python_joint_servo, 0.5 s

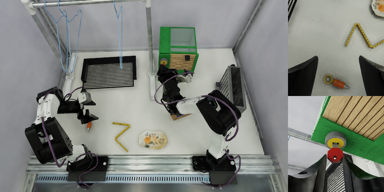R joints 39 105 47 60 45 60, 444 -82 196, 99 -11 1, -4 -47 -88, 27. L joints 25 80 54 -75 60 102, 230 267 147, 26 -83 -49, -95 -31 1, 79. Camera -174 -13 980, 50 4 -87, 0 -100 -4
right.servo_j([0.675, 1.828, 0.815, 1.051, 0.783, 1.042])
right.gripper.move(0.027)
left.servo_j([0.429, 1.389, 0.940, -1.315, 1.054, 1.784])
left.gripper.move(0.079)

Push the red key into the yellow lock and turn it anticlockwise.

right.servo_j([0.697, 1.805, 0.879, 0.953, 0.804, 0.562])
right.gripper.move(0.000)
left.gripper.move(0.080)
